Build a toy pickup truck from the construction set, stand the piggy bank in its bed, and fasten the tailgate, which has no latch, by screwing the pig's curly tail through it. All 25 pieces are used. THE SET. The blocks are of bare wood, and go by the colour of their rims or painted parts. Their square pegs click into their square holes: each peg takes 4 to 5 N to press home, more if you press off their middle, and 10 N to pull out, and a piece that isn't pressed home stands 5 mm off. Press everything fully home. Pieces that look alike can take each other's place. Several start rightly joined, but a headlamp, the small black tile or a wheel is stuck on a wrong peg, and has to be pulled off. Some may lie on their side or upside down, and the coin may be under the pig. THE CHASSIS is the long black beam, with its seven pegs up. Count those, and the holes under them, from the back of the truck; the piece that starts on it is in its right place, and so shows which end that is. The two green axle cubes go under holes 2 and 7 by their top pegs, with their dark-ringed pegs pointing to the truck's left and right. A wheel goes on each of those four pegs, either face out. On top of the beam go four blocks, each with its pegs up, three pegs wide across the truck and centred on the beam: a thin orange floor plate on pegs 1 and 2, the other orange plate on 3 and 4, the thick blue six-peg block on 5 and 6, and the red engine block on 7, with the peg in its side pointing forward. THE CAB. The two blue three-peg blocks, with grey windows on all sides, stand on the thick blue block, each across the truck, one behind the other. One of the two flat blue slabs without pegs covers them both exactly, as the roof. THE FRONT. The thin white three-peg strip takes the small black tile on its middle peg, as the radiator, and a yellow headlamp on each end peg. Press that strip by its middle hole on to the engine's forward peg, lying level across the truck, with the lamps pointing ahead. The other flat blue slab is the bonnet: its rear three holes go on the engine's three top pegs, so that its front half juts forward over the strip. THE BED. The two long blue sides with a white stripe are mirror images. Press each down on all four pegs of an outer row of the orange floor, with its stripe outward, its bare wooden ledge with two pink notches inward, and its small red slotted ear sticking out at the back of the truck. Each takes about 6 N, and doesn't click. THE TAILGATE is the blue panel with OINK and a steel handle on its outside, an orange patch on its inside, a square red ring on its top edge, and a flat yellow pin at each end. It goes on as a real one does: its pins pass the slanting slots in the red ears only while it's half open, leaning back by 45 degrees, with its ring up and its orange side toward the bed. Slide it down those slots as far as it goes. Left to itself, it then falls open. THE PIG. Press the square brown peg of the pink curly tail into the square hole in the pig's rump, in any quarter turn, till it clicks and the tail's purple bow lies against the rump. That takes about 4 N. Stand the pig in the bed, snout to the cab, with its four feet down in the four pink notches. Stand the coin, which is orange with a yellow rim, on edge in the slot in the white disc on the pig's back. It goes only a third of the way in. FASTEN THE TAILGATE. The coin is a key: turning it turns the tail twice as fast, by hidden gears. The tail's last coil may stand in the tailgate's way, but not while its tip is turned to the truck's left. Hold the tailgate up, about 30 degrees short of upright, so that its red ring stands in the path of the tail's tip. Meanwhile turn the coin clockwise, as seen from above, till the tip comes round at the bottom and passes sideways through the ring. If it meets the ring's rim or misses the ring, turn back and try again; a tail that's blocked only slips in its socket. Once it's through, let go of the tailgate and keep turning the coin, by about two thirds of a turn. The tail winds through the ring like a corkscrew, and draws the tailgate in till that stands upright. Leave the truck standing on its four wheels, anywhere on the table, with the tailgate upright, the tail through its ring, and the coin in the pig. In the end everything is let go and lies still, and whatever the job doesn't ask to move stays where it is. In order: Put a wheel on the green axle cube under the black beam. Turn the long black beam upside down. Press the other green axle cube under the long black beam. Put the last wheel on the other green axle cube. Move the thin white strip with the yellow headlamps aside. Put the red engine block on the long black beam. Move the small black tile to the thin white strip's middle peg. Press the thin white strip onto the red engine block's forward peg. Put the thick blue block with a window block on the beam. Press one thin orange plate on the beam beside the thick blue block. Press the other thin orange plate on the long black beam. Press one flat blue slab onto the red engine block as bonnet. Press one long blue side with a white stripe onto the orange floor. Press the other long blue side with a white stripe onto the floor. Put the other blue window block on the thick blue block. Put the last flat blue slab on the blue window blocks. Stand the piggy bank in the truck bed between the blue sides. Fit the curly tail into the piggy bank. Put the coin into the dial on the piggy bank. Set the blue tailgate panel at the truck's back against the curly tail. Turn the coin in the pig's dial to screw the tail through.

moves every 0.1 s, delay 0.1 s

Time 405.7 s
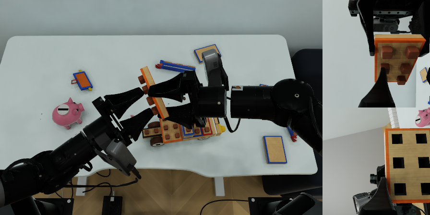C566 R500606300405529513526594477063 L497615305580492559528592474061

R498500496 L503493501
R498500496 L503493501
R498500496 L503494501
R498501496 L503494501
R498501496 L503495501
R499501496 L503495501
R499501496 L503495501
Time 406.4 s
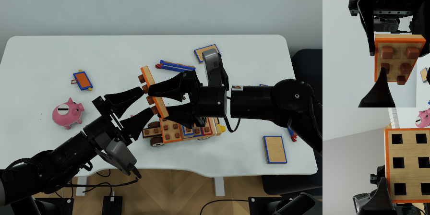C566 R500606300405529514526594478063 L497615305580492559529592474061

R499501496 L503495500
R499501496 L502495500
R499501496 L502495500
R499501496 L503495500
R499501496 L503495500
R499501496 L502495500
R499501496 L503495500
R499501496 L503495500
R499501496 L503495500
R499501496 L502495500
R499501496 L502495500
R499501497 L498498497
R499501497 L494501494500501500500
R499501496 L492502492
R499501498 L493503494
R501501502 L492500497
R502502504 L492497498500501500500
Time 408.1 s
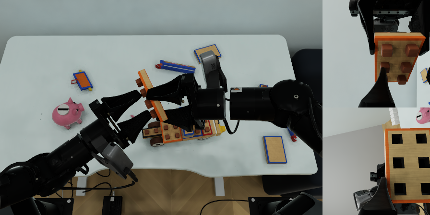C566 R499605298405529510526594478063 L495615303581491558529592475061

R502502506 L492494499501502500500
R502502508500503500490 L494492500502503500500
R503502511501505500490 L496495500
R504502513501505499490 L498497499
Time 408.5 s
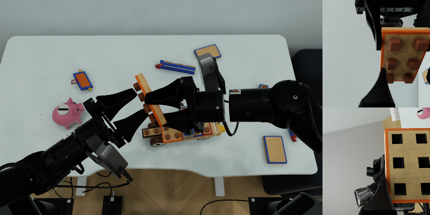C566 R499605296404528507526594478063 L494613303582489556529593476061

R504503513501506499490 L498497500
R505503514500506499490 L498497501
R505503514501506499490 L498497501
R505503514501506499490 L498497500
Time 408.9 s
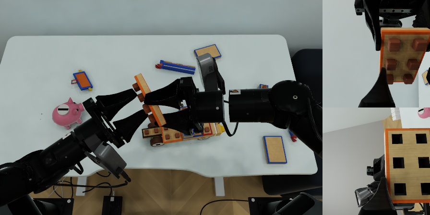C566 R499605295404528507526594478063 L494613303583489555529593475061

R505503514501506499490 L498497500
R505504514501506499490 L498497500
R505503514501506499490 L498497501
R504503513500506499490 L499498501
R504502513500506499490 L499497501
R504502513500506499490 L499497500
R504502513500505499490 L499498501
R504502513500505499490 L498498501
R504502513501506499490 L498498501
R504502513501506499490 L499498500
R504502513500505499490 L499498500
R504502512500505499490 L498498501
R504502512500505499490 L498498501
R504502512500505499490 L498498501
R504502512500505499490 L498498501
R504502512500505499490 L498498501
R503502511501505499490 L499498500
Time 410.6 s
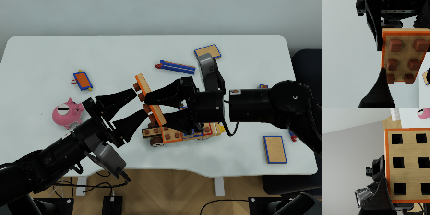C566 R499605296404528508526594478063 L493613303583489555529593475061

R502502508501504499490 L499498500
R501502505 L498498501
R501501503 L498498501
L498498501
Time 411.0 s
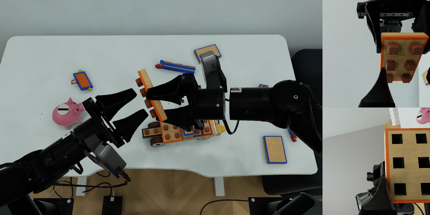C566 R499606298405528512525594477063 L493613303583489555529593475061

L498498501
L502498501500499501500
L505498500
L507498501499498501500
L505500502
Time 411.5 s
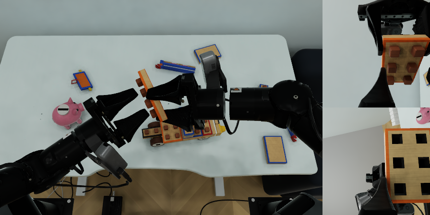C566 R499606298405529512526594477063 L495612303582488555529593477061

L504500503498497501500
L505499504498497501500
L505498504498497502500
L504499504499497502500
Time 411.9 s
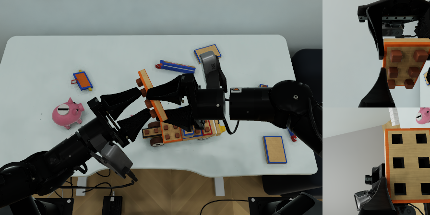C566 R499606298405529512526594477063 L496611303581489558529593477061

L502501503
L501502502
hold
hold
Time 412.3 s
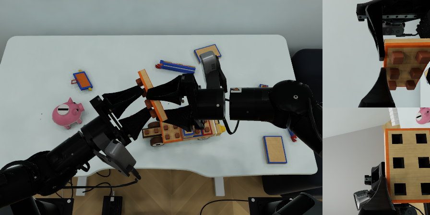C566 R499606298405529512526594477063 L497611304580490559528593477061

hold
L500501502499501500500
L500502504
L500502504
L500501502
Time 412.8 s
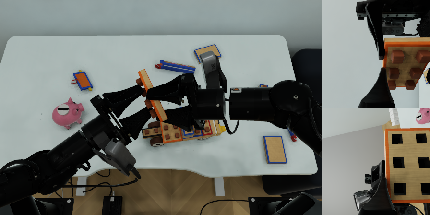C566 R499606298405529512526594477063 L497612305580491559528593475061

hold
hold
hold
L500499501500500499460
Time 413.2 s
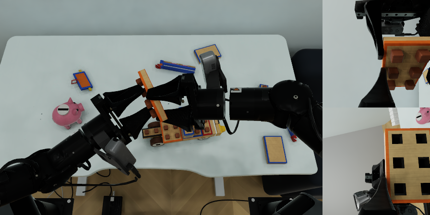C566 R499606298405529512526594477063 L497612305581491559528593475061

L500499500500500499460
L500499500500500500460
L500500500500500500460
L500501500500500500460
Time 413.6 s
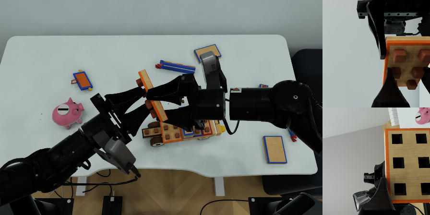C566 R500606298405529512526594477063 L497612305580490559529593476045

L500500500500500500460
hold
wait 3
R500499500500500500514
R500499500500500500512
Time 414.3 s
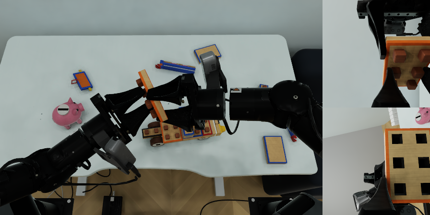C566 R500606298405529512526594477063 L497612305580490559529593475045

R500500500500500500510
hold
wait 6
R513496498
R526492497
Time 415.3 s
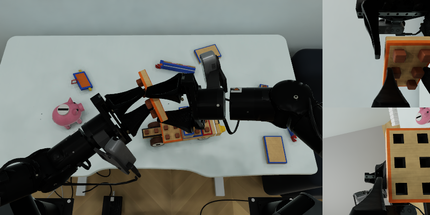C566 R500605299405529512526594478074 L497612305580491559529593475045

R535494496500500498500
R536499494500499497500
R530515501501500492500 L506506505499501506490
R524530507502502487500 L513510510498502511490
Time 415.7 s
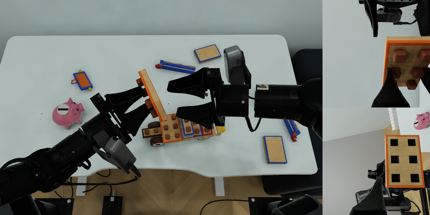C566 R512603300406530516526594479074 L497612305581491559528593475045

R517533509502502486500 L514510510498502512490
R518535511503503485500 L514515509498503514490
R521537514504503484500 L514520509497503516490
R520534514504503486500 L512520508498502514490
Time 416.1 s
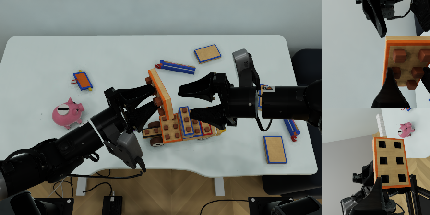C566 R517612303412543520540590481074 L502617308583506556512595472045

R522536515503503485500 L511523506498502515490
R525538515503503483500 L510525506498502516490
R523534513503503485500 L509521505499502514490
R525535512503503484500 L508523505499503515490
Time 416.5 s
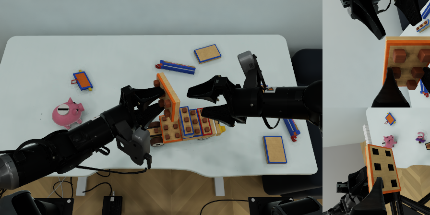C566 R523621306419553525551585483074 L504624310582520554498595469045

R528536512503502483500 L508525505499503516490
R525532511502502485500 L507522504499503514490
R528533511502501484500 L505524504499503515490
R531534510503501483500 L505525504499504516490
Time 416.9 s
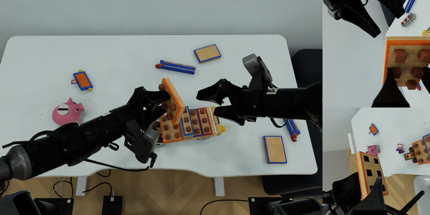C566 R531630310430565530564575485074 L506632312578536551480592467045

R528530508502501485500 L504522503500504515490
R531530507502501484500 L503524503499504516490
R534531507502500482500 L502526503499503516490
R530528506502500484500 L502522503499503514490
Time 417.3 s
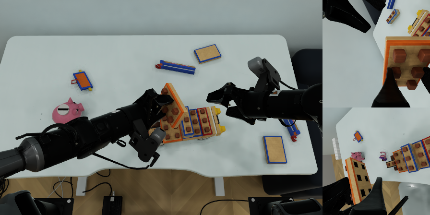C566 R539638313441573533574566486074 L507639313574548547465587466045

R532528505502499483500 L501524502499504515490
R535529505502499482500 L500526501499504516490
R531525504501499485500 L500522500499503513490
R534525503501498484500 L499523500499504515490
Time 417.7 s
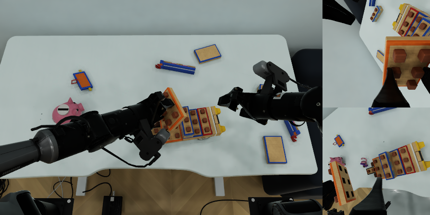C566 R550646315456582536585551488074 L506648315565562543448578466045

R537526502501497482500 L498525501499505517490
R532522501501497485500 L498521500499504514490
R534522500500497484500 L496523500498504515490
R537523500500496482500 L495525500498505517490
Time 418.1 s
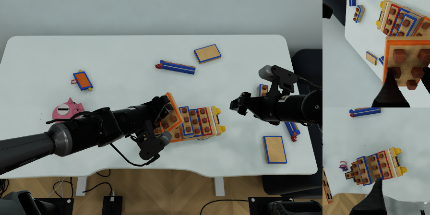C566 R560652316468587537592538491074 L505655315556573539434568467045

R531520500500497485500 L496520500499505514490
R534519499500496483500 L494522499499505516490
R538519499500495482500 L492524499499506518490
R531516498499495485500 L494519499499505514490
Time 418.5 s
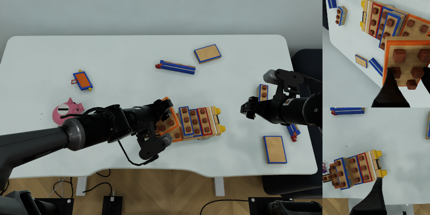C566 R571657316482591537598521494074 L503663316544582535422555469045

R533517497499494484500 L491521500498505516490
R537517497499493482500 L490523500498506518490
R529514497499494486500 L487527500498507521490
R517509498499496491500 L484529499497508523490
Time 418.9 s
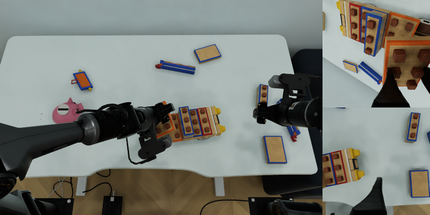C566 R580661315494593537600507499074 L501669316533589532414542471045

R506506499499498496500 L483528499497508523490
R503505499 L484525499497508521490
R502505498 L487518499498506517490
R502506498 L491515499499505513490
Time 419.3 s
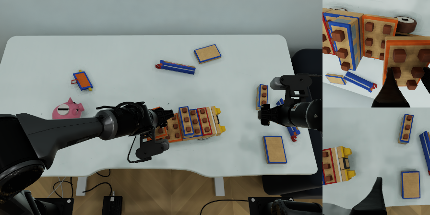C566 R582661315497593537600502501074 L497677317515595527405521477045

R501506498 L493513499499504511490
R501505498 L494512498499504509490
R501505498 L494511498499503508490
R502505498 L495509498499503507490
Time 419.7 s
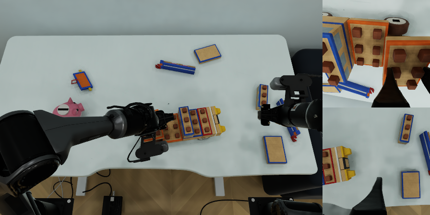C566 R582661315497593537600502501074 L495682317505597525403511479045

R501505498 L495509499499503507490
R501505498 L495508499499503507490
R501505498 L495507498499503506490
R501505498 L496504498499503505490
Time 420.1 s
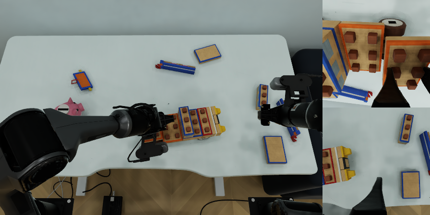C566 R582661315497593537600502501074 L494684317501597524402506480045

R501505498 L497502498500502504490
R501504499 L498501498500502503490
R501502500 L498500498500502502490
R500501500 L497500498
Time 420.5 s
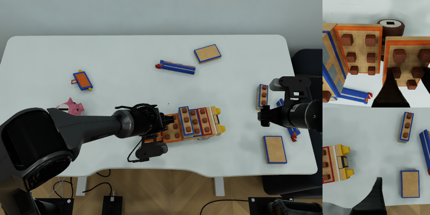C566 R583663315498593536600501502074 L494685317500597524402504482045

L497500498
L497500498
L497500498
L497500498
L497500498
L498500498
L498500498
L498500498
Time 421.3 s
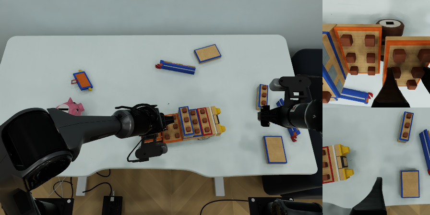C566 R583663315498593536600501502074 L494685317500597524402504482045

L498500498
L498500498
L498501498
L498500499
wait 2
L501502498
L503504497499500502490
L504506496
L505507496
L505504498
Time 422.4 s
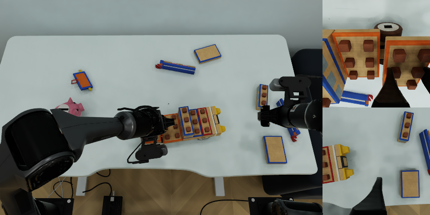C566 R583663315498593536600501502074 L494686316497597523401501484045

L504502500
L503500501
L503500501
L503500501
L503500501
L502501502
L502501502
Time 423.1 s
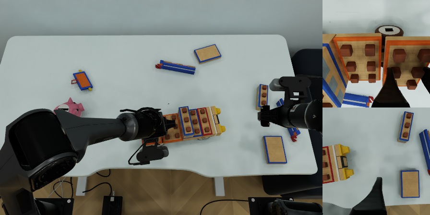C566 R583663315498593536600501502074 L495687315497597523401501484045

hold
hold
hold
hold
hold
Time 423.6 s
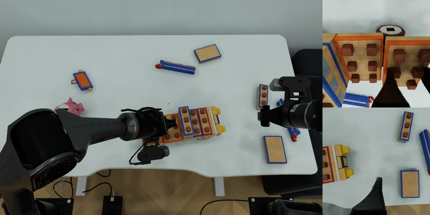C566 R583663315498593536600501502074 L495687316498597523401501483045

hold
hold
L500499501
hold
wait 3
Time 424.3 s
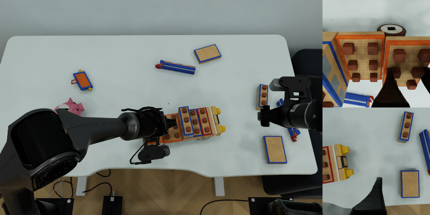C566 R583663315498593536600501502074 L495687316497597523401501483045

hold
L500502500
L501504501
L501505501
L501506501
L501504501
L501503501
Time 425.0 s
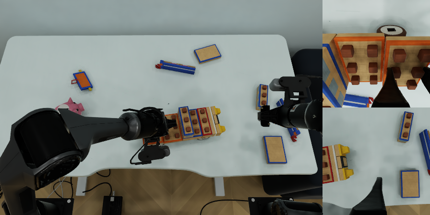C566 R583663315498593536600501502074 L495688316497597523401501483045

L501502501
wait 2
L499503499
L497504498499499500490
L495507496
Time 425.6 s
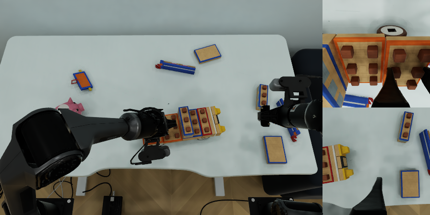C566 R583663315498593536600501502074 L495689316497597523402501483045

L494510494498499502490
L493512493497499502490
L492514492497499503490
L491515492497499503490
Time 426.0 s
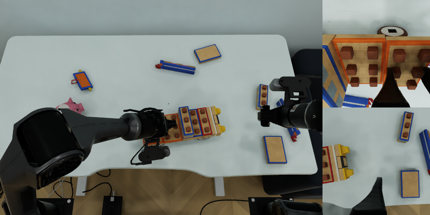C566 R583663315498593536600501502074 L495689316497597523402501482045

L490517490496499504490
L488520489495499504490
L486523488495499505490
L485525486494499506490
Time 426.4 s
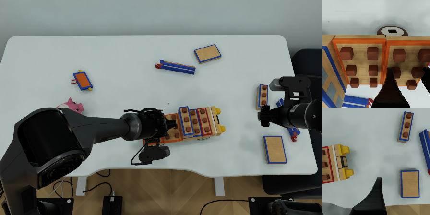C566 R583663315498593536600501502074 L495690316497597523402501482045

L484525486494498506490
L482524485494498506490
L481527483493498507490
L480529481493498507490
L479530480492498508490
L477532479492497509490
L474534477491497510490
L472537475490497510490
L472537475490497510490
L471538474490497510490
L468539472489496511490
L466541470488496512490
L466542469488496512490
L500500500500500500490
hold
L496509496
L495510495498499502490
L496507496498499501515
